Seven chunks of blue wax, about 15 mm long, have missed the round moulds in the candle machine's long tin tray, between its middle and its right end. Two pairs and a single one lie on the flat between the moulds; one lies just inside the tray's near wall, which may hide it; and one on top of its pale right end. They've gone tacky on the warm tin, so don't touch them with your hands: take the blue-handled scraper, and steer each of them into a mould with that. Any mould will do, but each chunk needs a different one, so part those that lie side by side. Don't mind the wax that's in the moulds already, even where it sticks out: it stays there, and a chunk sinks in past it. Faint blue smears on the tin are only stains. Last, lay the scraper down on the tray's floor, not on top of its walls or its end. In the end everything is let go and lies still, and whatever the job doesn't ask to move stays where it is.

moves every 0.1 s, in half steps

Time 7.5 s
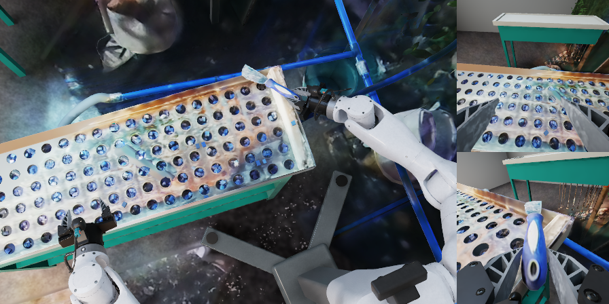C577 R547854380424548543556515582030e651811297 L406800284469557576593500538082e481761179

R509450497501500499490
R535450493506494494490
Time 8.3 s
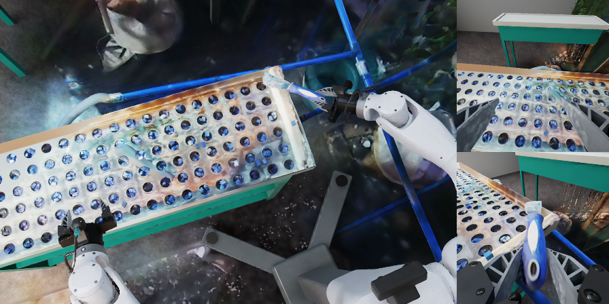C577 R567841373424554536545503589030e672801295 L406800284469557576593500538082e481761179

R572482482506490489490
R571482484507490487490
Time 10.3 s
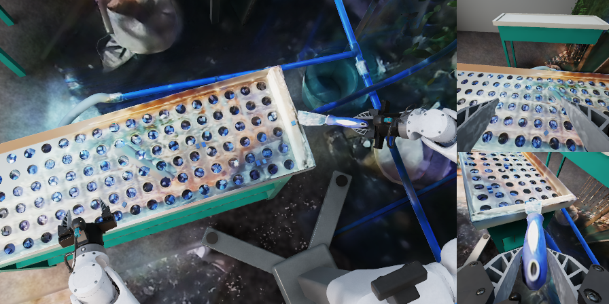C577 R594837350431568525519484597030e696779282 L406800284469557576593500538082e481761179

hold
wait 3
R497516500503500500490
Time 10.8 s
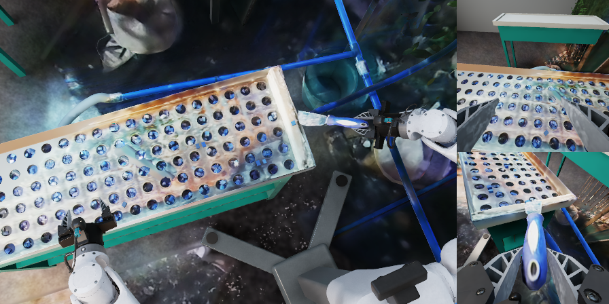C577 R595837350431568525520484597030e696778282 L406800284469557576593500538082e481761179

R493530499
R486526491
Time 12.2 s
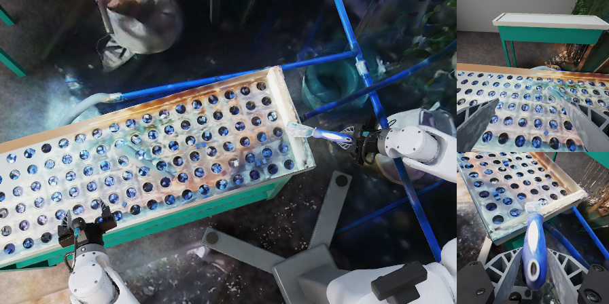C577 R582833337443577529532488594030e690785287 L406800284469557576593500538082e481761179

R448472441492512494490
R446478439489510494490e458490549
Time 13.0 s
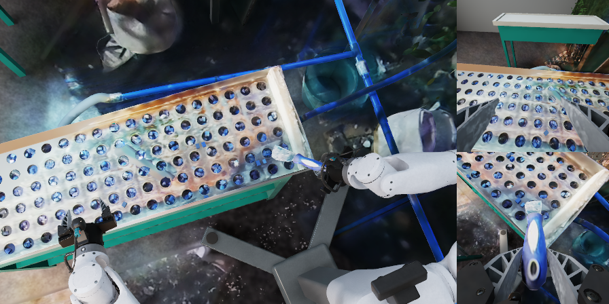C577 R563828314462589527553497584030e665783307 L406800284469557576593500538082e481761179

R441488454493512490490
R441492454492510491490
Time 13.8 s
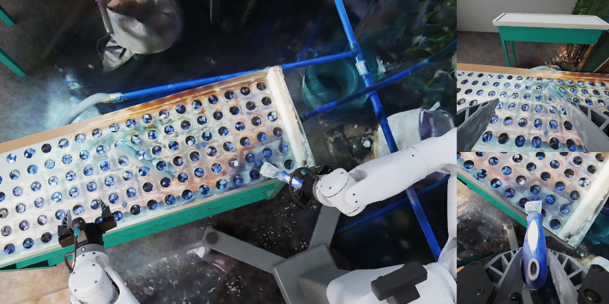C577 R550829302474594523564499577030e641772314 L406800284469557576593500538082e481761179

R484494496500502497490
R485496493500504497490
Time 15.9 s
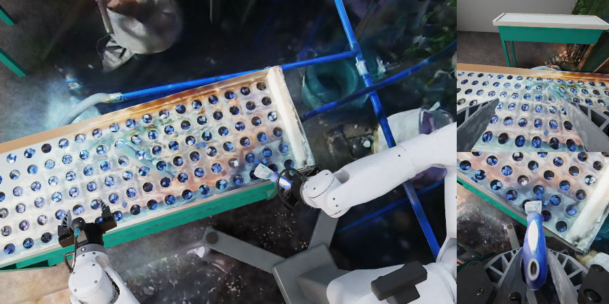C577 R544832301478595522567498574030e632759314 L406800284469557576593500538082e481761179

R474498520
R476502518
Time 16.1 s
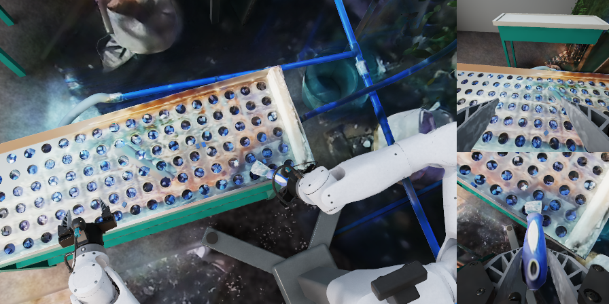C577 R542831303478595523567498574030e630758314 L406800284469557576593500538082e481761179

R511502523
R545502526
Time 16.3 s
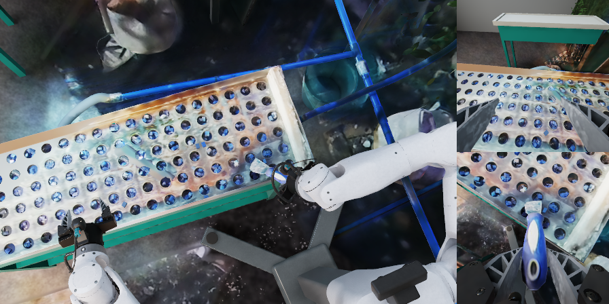C577 R543831305477595522566498575030e632758314 L406800284469557576593500538082e481761179

R544502516e545488501
R525500500e524484499
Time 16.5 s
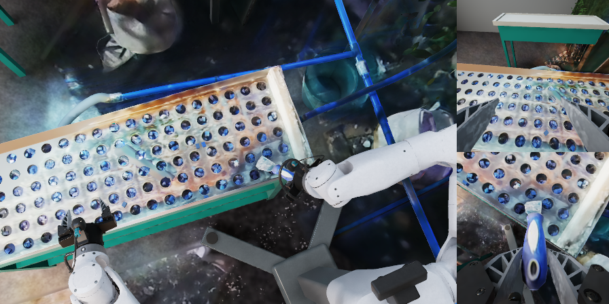C577 R546832307478595522567498574030e636757314 L406800284469557576593500538082e481761179

R521498485
R526498480
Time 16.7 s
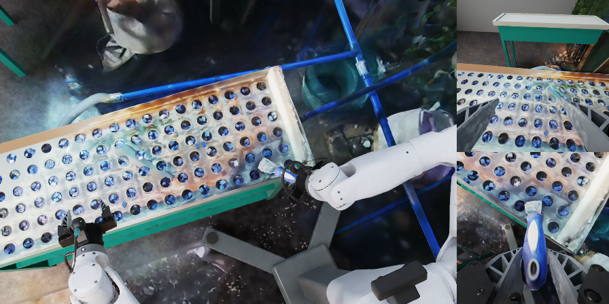C577 R548832305477595522567498574030e637756314 L406800284469557576593500538082e481761179

R529500478
R529500478
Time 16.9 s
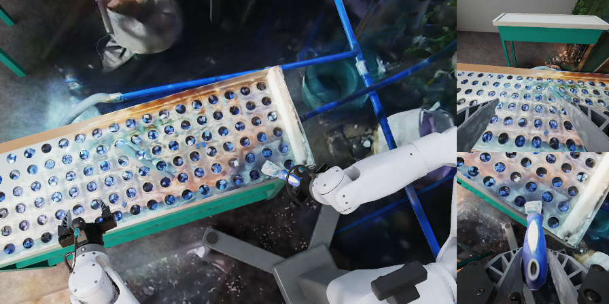C577 R550831303477595522567498574030e638756314 L406800284469557576593500538082e481761179

R513486487
R497472500
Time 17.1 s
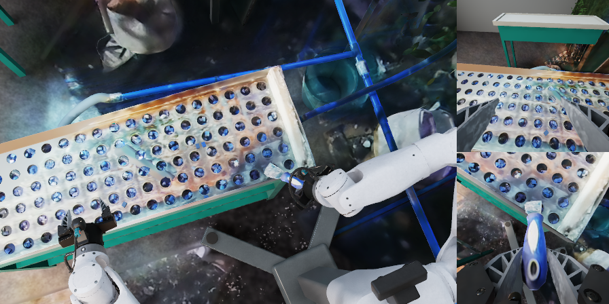C577 R552830301478595522567498574030e639755314 L406800284469557576593500538082e481761179

R463470511
R439476515e448478495
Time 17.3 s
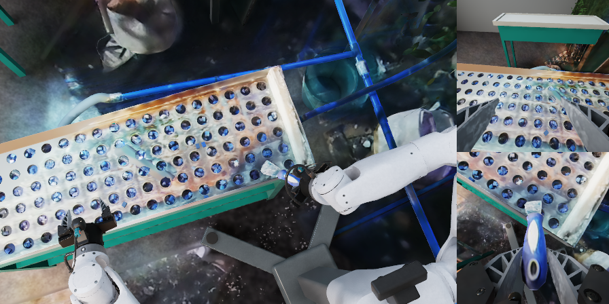C577 R548827303478595522567498574030e636754314 L406800284469557576593500538082e481761179

R431480512501500501490e438482494
R429486513503500503490
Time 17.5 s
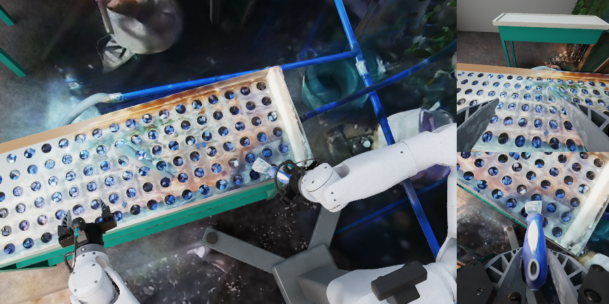C577 R541825304477595523567498574030e630752313 L406800284469557576593500538082e481761179

R426492510
R428494509501502501490
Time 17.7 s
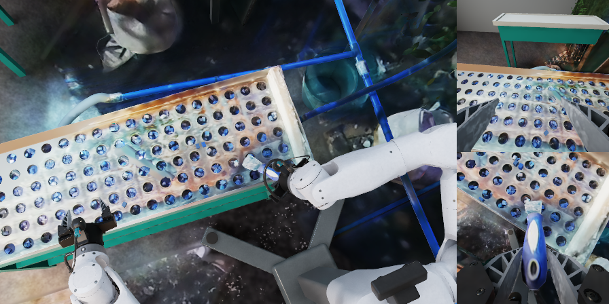C577 R533824306477594524568498573030e624752312 L406800284469557576593500538082e481761179

R428500506
R428504506
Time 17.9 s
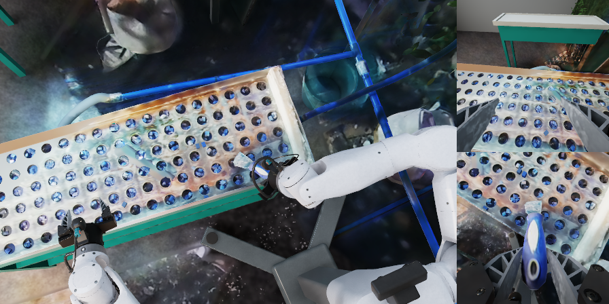C577 R526824307477594524568498573030e617753311 L406800284469557576593500538082e481761179

R426506508501500501490
R426510508
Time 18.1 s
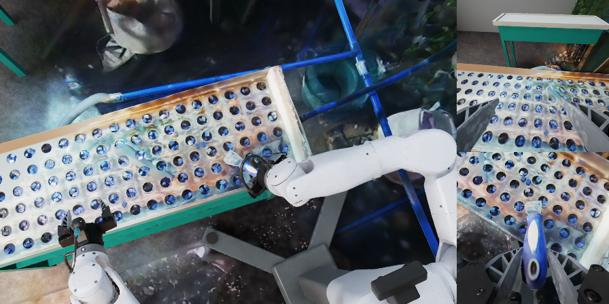C577 R519825309476594525569498573030e611754309 L406800284469557576593500538082e481761179

R429516505
R436516506500500500490e445534478
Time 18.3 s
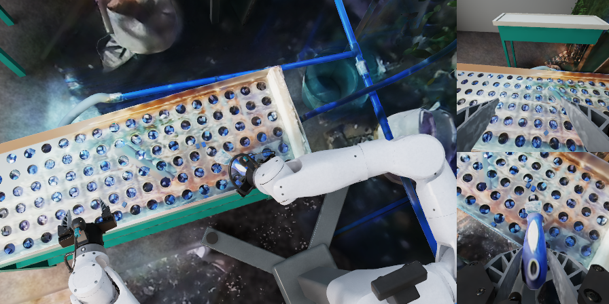C577 R513825310476594525569498573030e606755307 L406800284469557576593500538082e481761179

R459512501e465530487
R468514495499502501490
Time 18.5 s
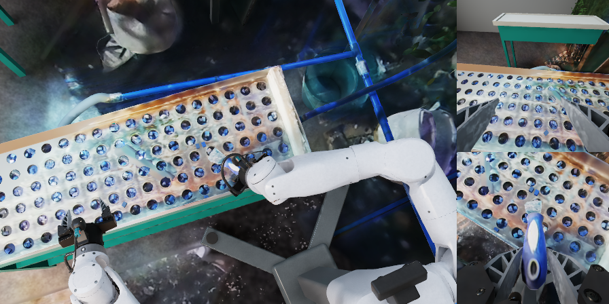C577 R508827311475593526569498572030e601758305 L406800284469557576593500538082e481761179

R467514501
R469514500
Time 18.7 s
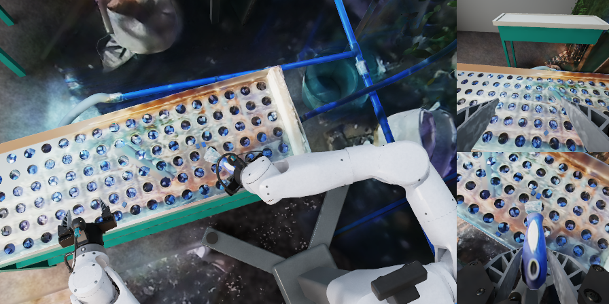C577 R504828311475593526569498572030e599760303 L406800284469557576593500538082e481761179

R476514501
R480510500
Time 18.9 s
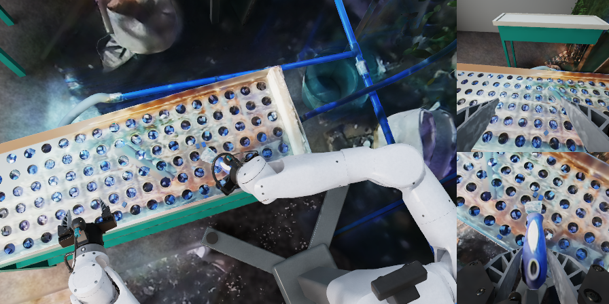C577 R502829311475593526569498572030e596760302 L406800284469557576593500538082e481761179

R484508501
R486508500
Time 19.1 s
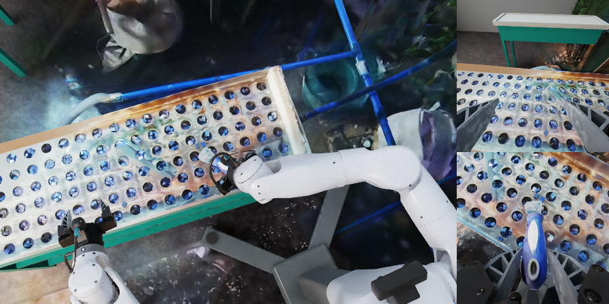C577 R500829312475593526569498572030e595761301 L406800284469557576593500538082e481761179

R487508501
R487508498e490518493
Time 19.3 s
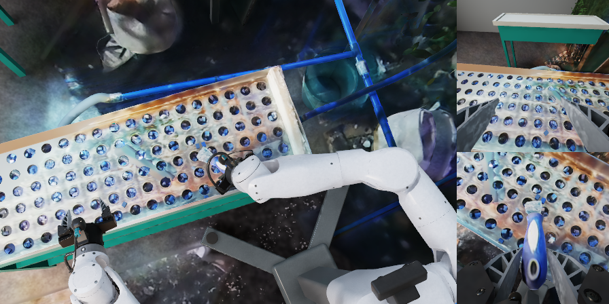C577 R499830312475593527569498572030e594762300 L406800284469557576593500538082e481761179

R487508498e490518493
R493508496
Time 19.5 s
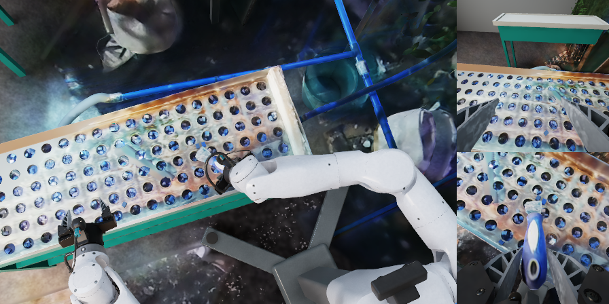C577 R498830312475593526569498572030e593763299 L406800284469557576593500538082e481761179

R497504497
hold
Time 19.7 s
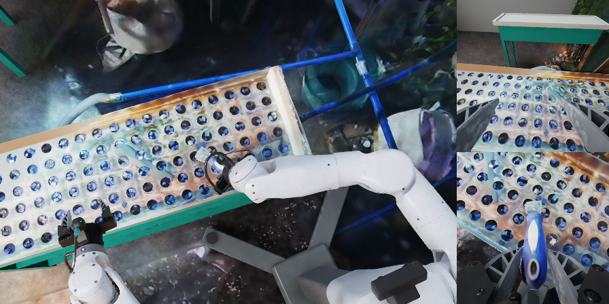C577 R498831312475593526569498572030e592763299 L406800284469557576593500538082e481761179

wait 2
R500512497
R499520496
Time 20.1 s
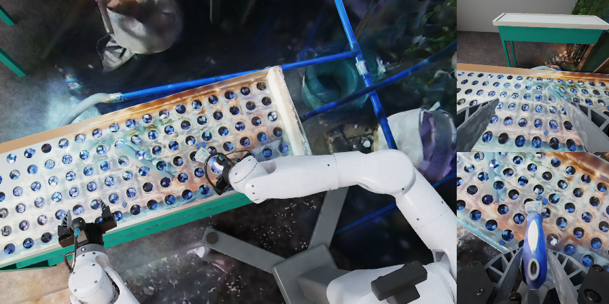C577 R497831312475593526569498572030e592764299 L406800284469557576593500538082e481761179

R494516500
R490508507
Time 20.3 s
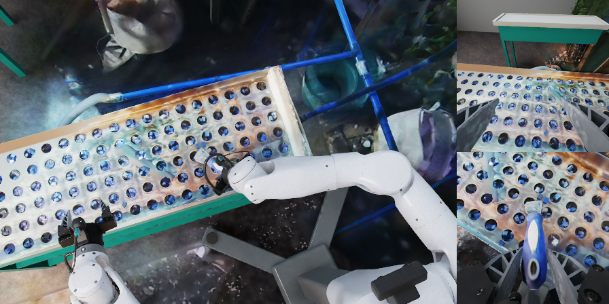C577 R497833312475593526569498572030e592765299 L406800284469557576593500538082e481761179

R483502514
R479502518
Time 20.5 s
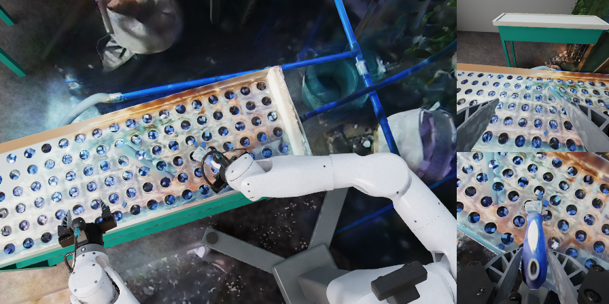C577 R495833314475593526569498572030e590765297 L406800284469557576593500538082e481761179

R476502518
R476502518
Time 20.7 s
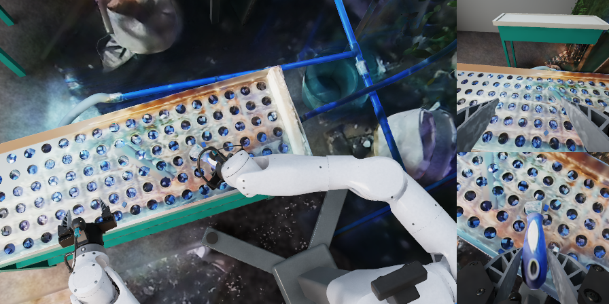C577 R492833316475593526569498572030e587766295 L406800284469557576593500538082e481761179

R510502521
R542504526
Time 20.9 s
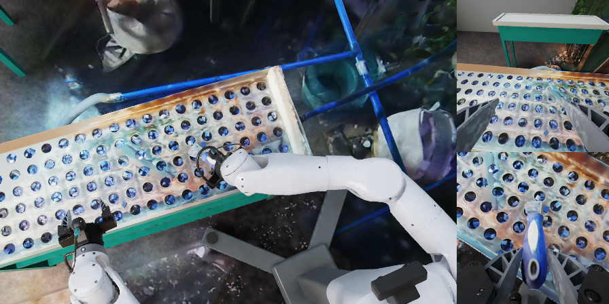C577 R493833317475593525569499573030e588766296 L406800284469557576593500538082e481761179

R542502520
R527498507
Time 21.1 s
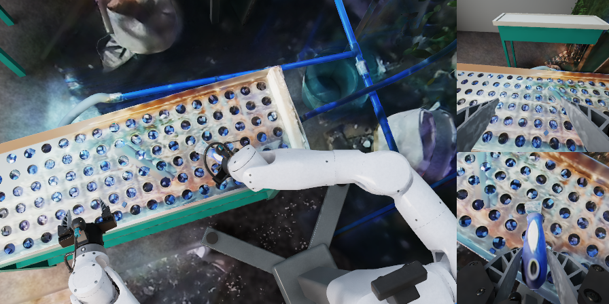C577 R497834319475593526569498572030e591765299 L406800284469557576593500538082e481761179

R520498486
R526498483e528506520
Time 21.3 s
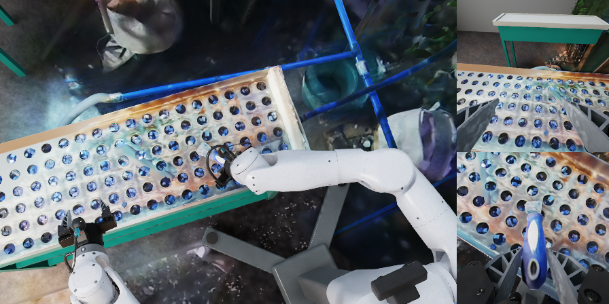C577 R499833317475593526569498572030e594765300 L406800284469557576593500538082e481761179

R527498482e529508522
R527500479
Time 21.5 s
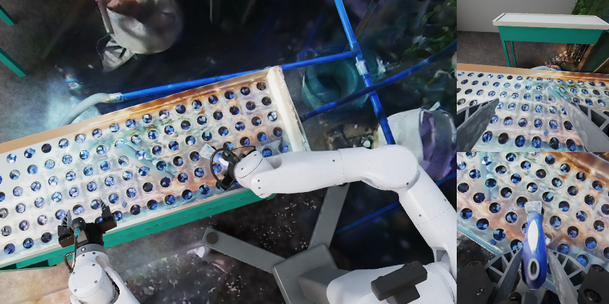C577 R502833315475593526569498572030e596766302 L406800284469557576593500538082e481761179

R517486489
R507472501501498501490
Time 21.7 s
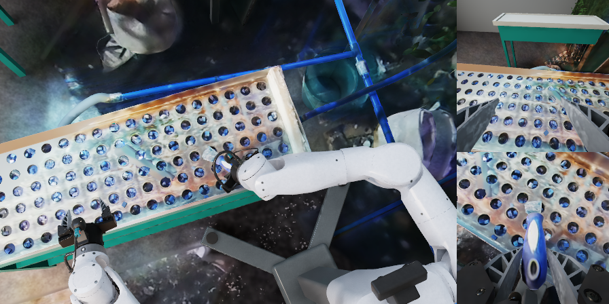C577 R503833313475594525569498572030e598766303 L406800284469557576593500538082e481761179

R511476503508482503490
R523490497513468502490
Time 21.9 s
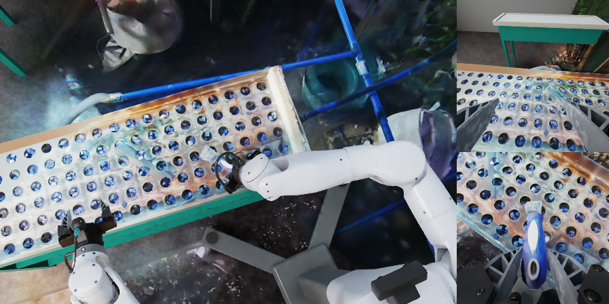C577 R504830313471592527562496578030e601764305 L406800284469557576593500538082e481761179

R530500499513466502490
R530500502513466502490
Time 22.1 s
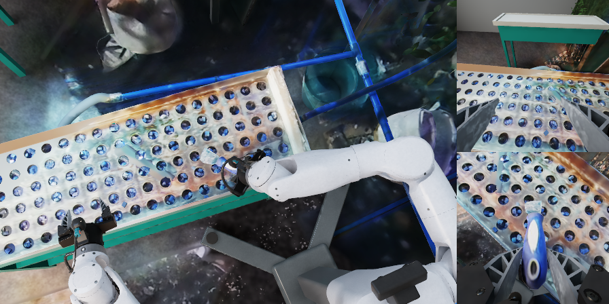C577 R506830312467590527551493586030e605763307 L406800284469557576593500538082e481761179

R531502503513466502490
R528502503513468502490
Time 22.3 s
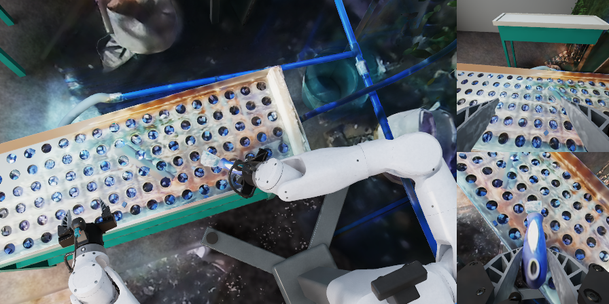C577 R509830312463589527539489591030e610763309 L406800284469557576593500538082e481761179

R525502506513468502490
R524502507513466502490e542478512
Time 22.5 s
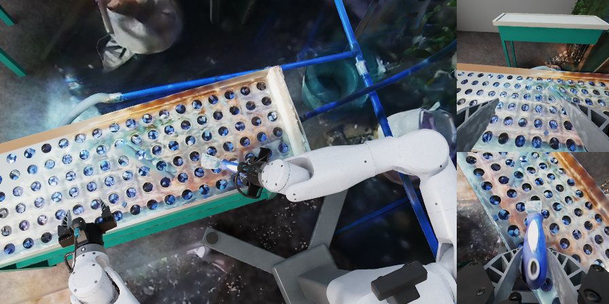C577 R510830312458587526527485595030e614762311 L406800284469557576593500538082e481761179

R523502509513466502490e539470509
R520498514516468502490
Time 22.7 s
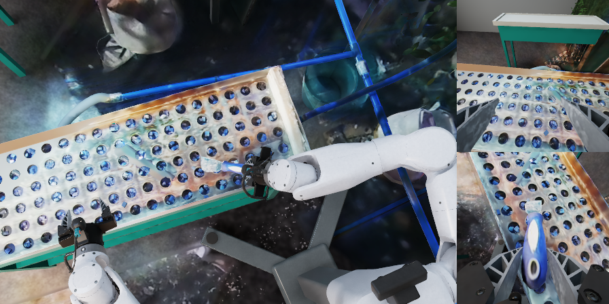C577 R512830313455586525517481597030e617760312 L406800284469557576593500538082e481761179

R517500514513468502490
R515502513513466502490
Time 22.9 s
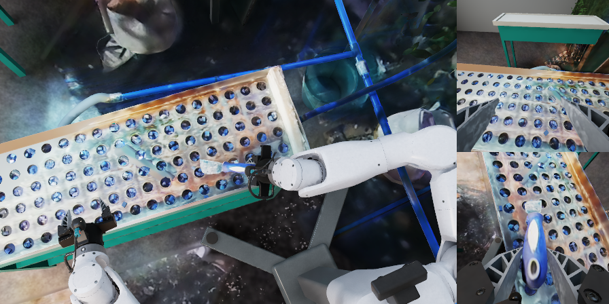C577 R513830314450584522502475597030e621759313 L406800284469557576593500538082e481761179

R514500514513468502490e521456499
R510500513513468502490e516452496
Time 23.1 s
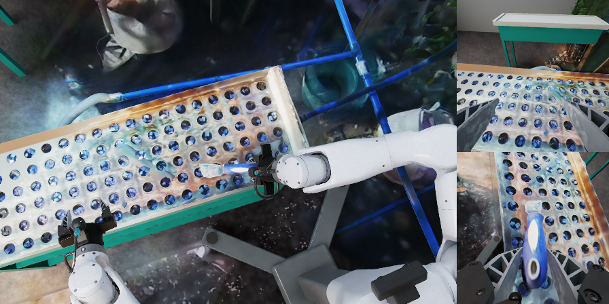C577 R514831314447582519490471595030e623755313 L406800284469557576593500538082e481761179

R507496518517466503490
R504498516514466503490
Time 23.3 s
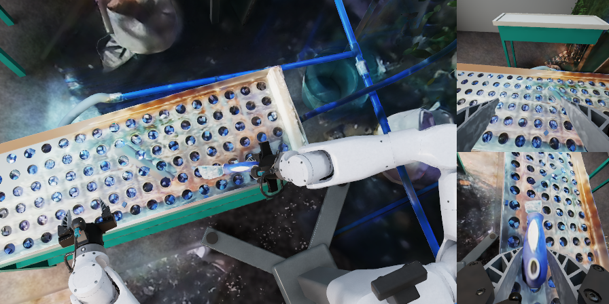C577 R514831315443581516477466591030e624752312 L406800284469557576593500538082e481761179

R503500517513468502490
R498498518514468503490
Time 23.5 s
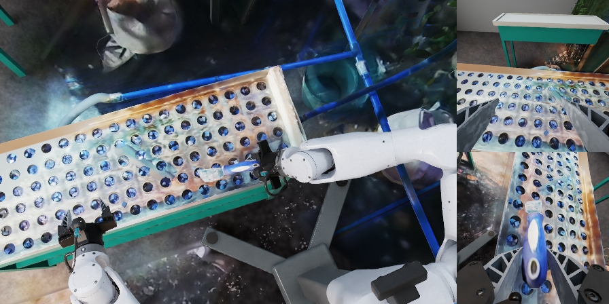C577 R514831316441580513469463587030e625750312 L406800284469557576593500538082e481761179

R496498516516468502490
R494498514514468500490
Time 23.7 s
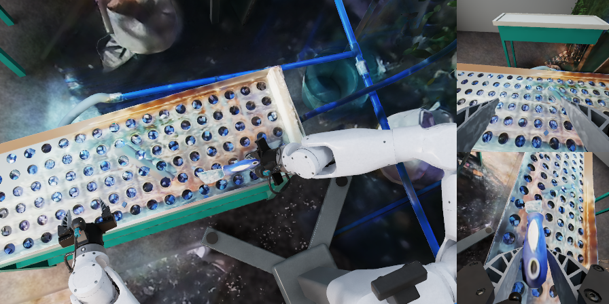C577 R513831317439579509456457579030e624749311 L406800284469557576593500538082e481761179

R489496511514466503490
R487498513514466503490
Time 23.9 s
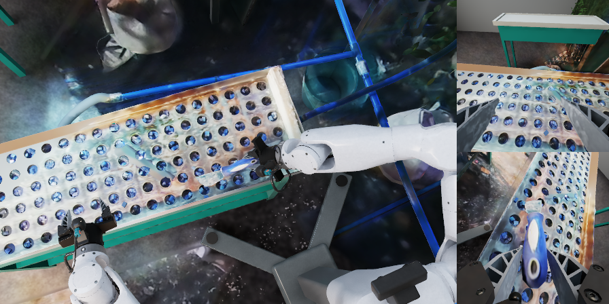C577 R512830318437577505447452570030e623748311 L406800284469557576593500538082e481761179

R486500511513466502490
R482498510514468503490
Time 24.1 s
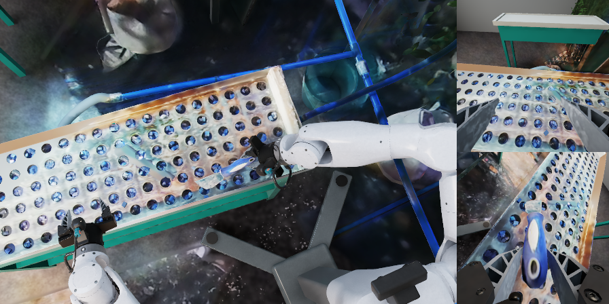C577 R511830318436577501440450562030e622747311 L406800284469557576593500538082e481761179

R480498508514468503490
R477498505513466502490
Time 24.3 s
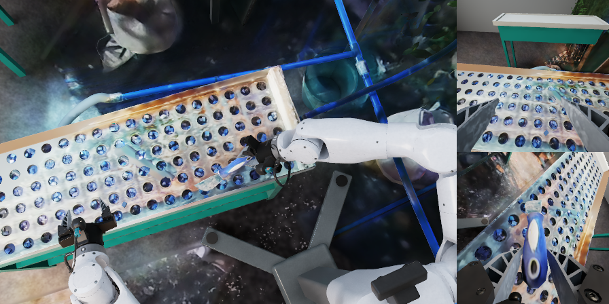C577 R508830319435576496432445549030e619747310 L406800284469557576593500538082e481761179

R476500504513468502490
R479502501511474503490e479518498
